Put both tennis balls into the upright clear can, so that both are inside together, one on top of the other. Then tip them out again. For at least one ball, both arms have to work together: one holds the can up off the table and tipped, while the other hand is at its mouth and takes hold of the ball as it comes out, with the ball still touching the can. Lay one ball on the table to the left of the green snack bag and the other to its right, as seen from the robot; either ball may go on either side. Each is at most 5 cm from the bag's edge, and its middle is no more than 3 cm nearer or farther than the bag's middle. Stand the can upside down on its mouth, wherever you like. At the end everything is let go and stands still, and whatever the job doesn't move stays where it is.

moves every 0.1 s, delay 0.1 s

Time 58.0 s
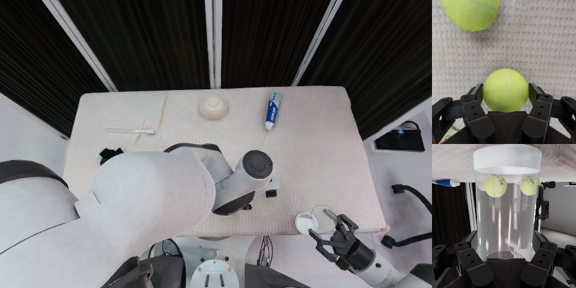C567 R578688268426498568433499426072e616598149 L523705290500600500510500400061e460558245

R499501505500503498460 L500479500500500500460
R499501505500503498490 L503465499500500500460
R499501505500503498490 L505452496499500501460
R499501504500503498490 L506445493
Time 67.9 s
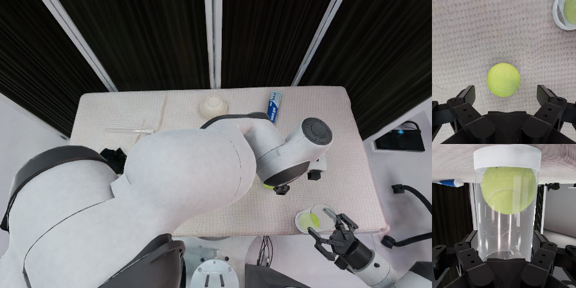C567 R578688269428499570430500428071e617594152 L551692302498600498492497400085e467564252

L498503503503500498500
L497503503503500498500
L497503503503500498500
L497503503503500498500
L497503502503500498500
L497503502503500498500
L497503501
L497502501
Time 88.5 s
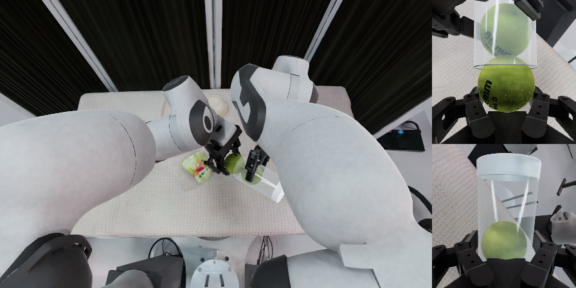C567 R528670296482573435443438446072e533560237 L514680308545583468442500418057e447553243

hold
hold
hold
hold
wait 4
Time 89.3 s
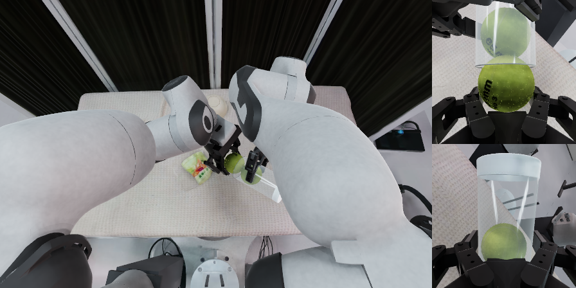C567 R529671296483573434443438446072e533560238 L513680308546583468443500418057e447553243

L501500500500500500460
L500499501500500500460
L500499500500500500460
L501498500499500499460
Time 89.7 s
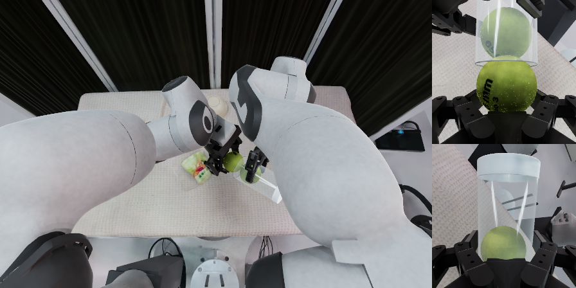C567 R529671296483573434443438446072e533560238 L513681308546583469443500418052e447554243

L501497500500501499460
L501497500500501499460
R503504498505500506490 L500497500500501500460
R505508496508500511490 L500497500
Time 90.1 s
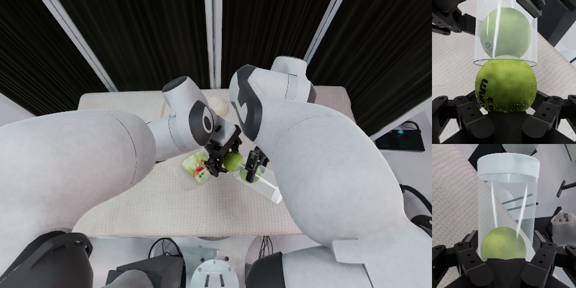C567 R529671296483573434443438446072e533560238 L513681308546583469443500418050e447554244

R507511493512500516490 L500497499
R508512490514501520490 L500497499
R506510488515501523490 L495496503
R504508487515501525490 L490496507
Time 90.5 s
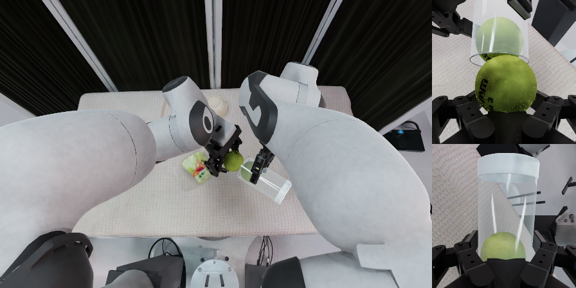C567 R532675297477577440450438439072e537558236 L514681308546583469443500418050e447554244

R502508487516502526490 L480496514
R501508488516502526490 L472496520500501500490
R500507488515501523490 L474505521502498505490
R499506490513501520490 L479514518504496510490
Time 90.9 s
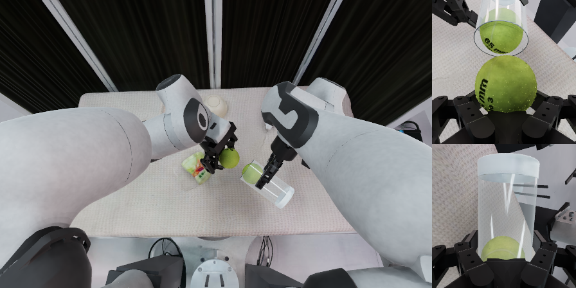C567 R535678295460577451463437431072e544555233 L509681312546584471446501416050e447554244

R497503492510501514490 L488524513506494514490
R495500495507501510490 L496531509507492517490
R494499497505501507490 L500535504508491519490
R494498498504501505490 L501536503508490519490
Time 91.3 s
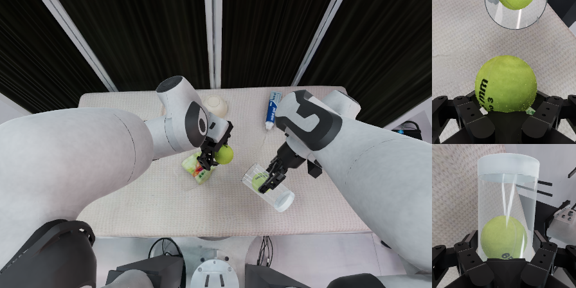C567 R535680293452575456470438427072e548553232 L505687316538590479453500412050e448555246

R495498499503501504490 L500535504508490518490
R496498498503501504490 L498533505508491516490
R496498498503501504490 L497524505506494512490
R496498498503501504490 L496521505504495509490
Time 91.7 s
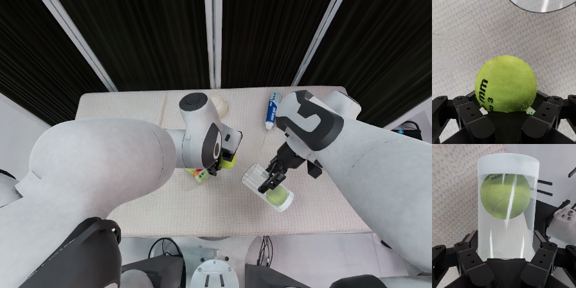C567 R535680293451575456471438427072e548553232 L507697316523597490462499408050e453557248

R496499498503501504490 L496518505504496508490
R496499498503501504490 L495517506503497507490
R496499498503501503490 L496516504503497506490
R497499498502501503490 L497511503502499505490
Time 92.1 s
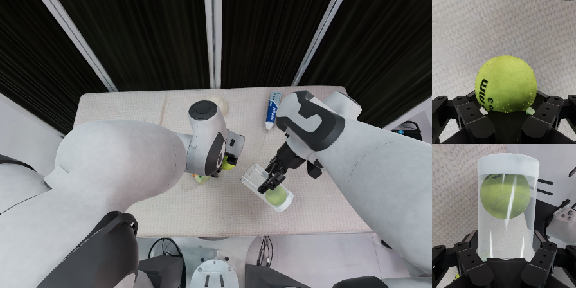C567 R535680293450575457471439426072e548553231 L506702317517598493466500406050e456559250

R497498498502501503490 L498510503502499504490
R497499498502501503490 L498509504502500504490
R497499499502501503490 L498510504502500504490
R497499499502501503490 L497512504502500504490
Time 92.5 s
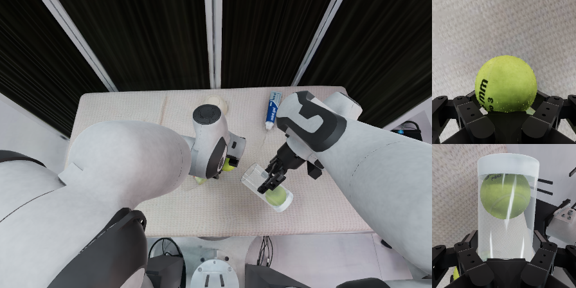C567 R535680293450575457471439426072e549553231 L506705317515599495468500405050e457560251

R498499499502501502490 L498511504502500503490
R498499499 L498508504
R498499499 L498505504
R498499498 L498503504
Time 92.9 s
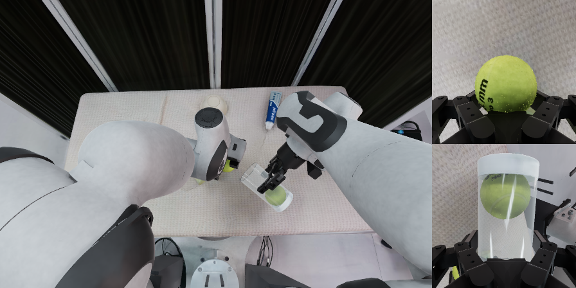C567 R535680293450575457471439426072e549553231 L506707317513599496469500405050e459561253

R498499498 L498501504
R497499498 L498501504
R497499499 L499501503
R497500499 L499501503
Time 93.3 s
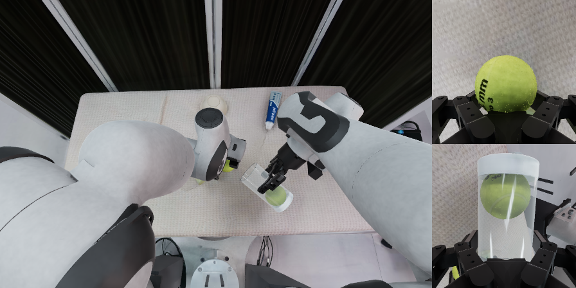C567 R535680293449575458471439426072e549553231 L506707317513599496469500405050e459561253

R498500499 L500501503
L500501503
L500501502
L500501502
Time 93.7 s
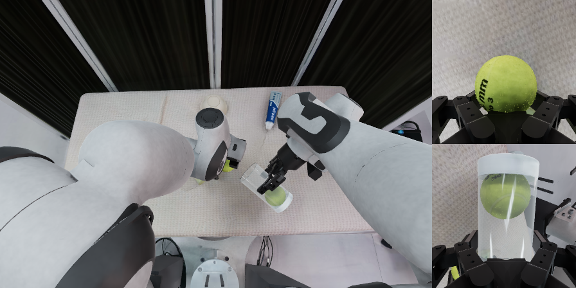C567 R534680292449575458472439426072e549552230 L506707317512599497468501405050e459561253

L501501502
L501501502
L501501502
L501501502
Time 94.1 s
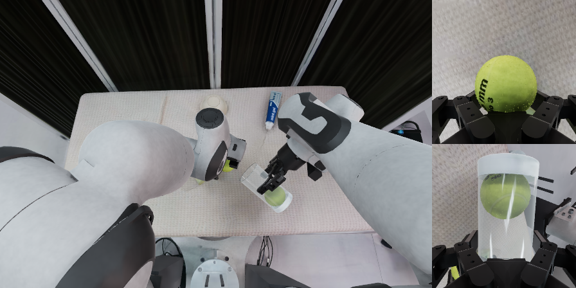C567 R534680292448575459472440426072e550552230 L506707317512599497468501405050e459561253

L501501502
L501501502
L500504502500497501490
L500507501500495503490
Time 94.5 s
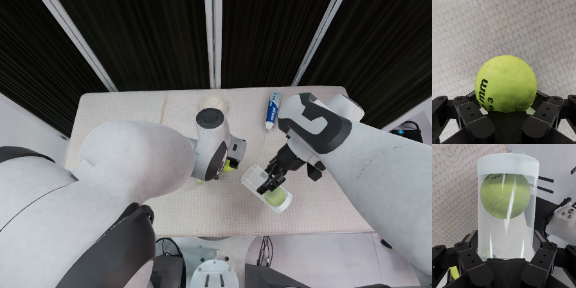C567 R534680292448575459472440425072e550552230 L506708318512599497469501405050e459561253

L499510500501494504490
L500512499501493504490
L500513499501493504490
L499513499501492504490
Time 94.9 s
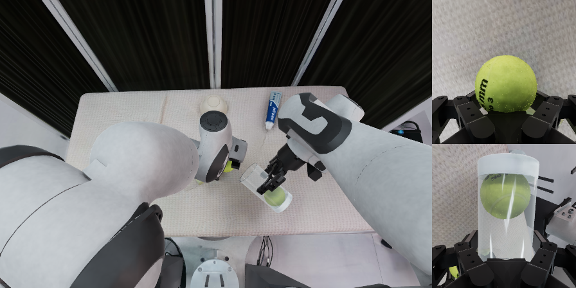C567 R534680292448575459472440425072e550552230 L505710317508600498474500403050e461563254

L499510500501494503490
L499507501501495502490
L499503501500497501490
hold
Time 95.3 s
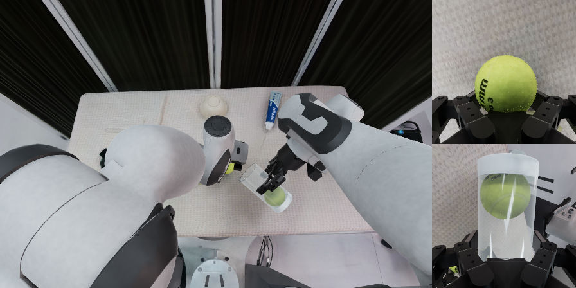C567 R534680292448575459472440425072e550552230 L505713317505600499480500402050e464564254

L499499502500499501530
L500499501500500501530
L500499500500500500530
L500499499500500500522
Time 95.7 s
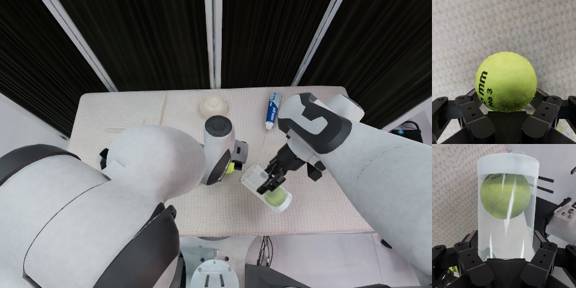C567 R534680292448575459472440425072e550552230 L505713318505600500481501402063e464564254

L499501497499500500513
L499502496
L498491497
L497480497
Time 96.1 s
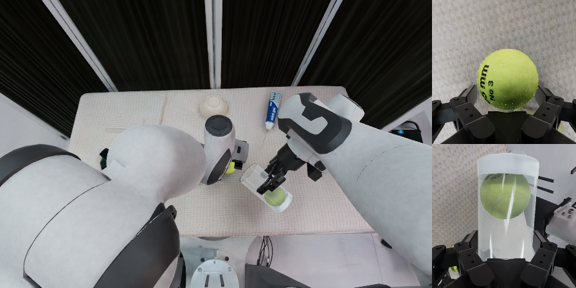C567 R534680292448575459472440425072e550552230 L505713318505600500481501402080e464564254

L495465498
L493452497
L491448494
L492449490495504496500
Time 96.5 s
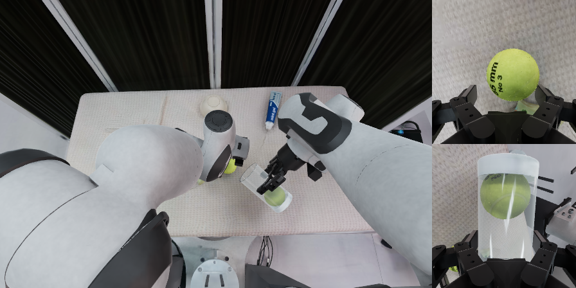C567 R534680292448575459472440425072e550552230 L505707320505600501481502402080e462562251

L493453485493508491500
L494464481491512486477
L495473479490514483477
L497479479489516482482
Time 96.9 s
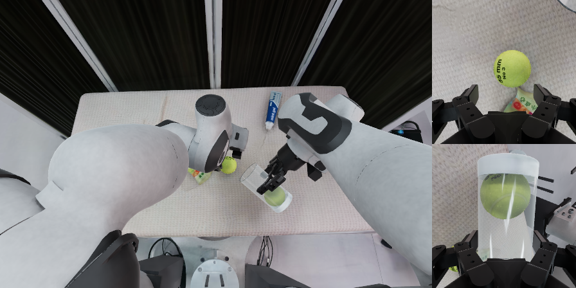C567 R534680292448575459472440425072e550552230 L505695320513599497475501403072e456557246

L500482479489517481491
L503482480490517481500
L506480483490517480500
R499498501497500497490 L512476482490516479500
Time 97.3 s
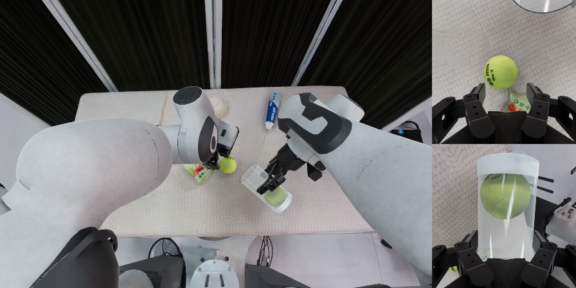C567 R534680292448575459472440425072e550552230 L504692317527595486461497408058e452555245

R498496502495499494490 L517473482491516479500
R497493503491499488490 L523470479492514481500
R497490503488498484490 L526470478494511484500
R498491503489497485490 L524474480495508488500
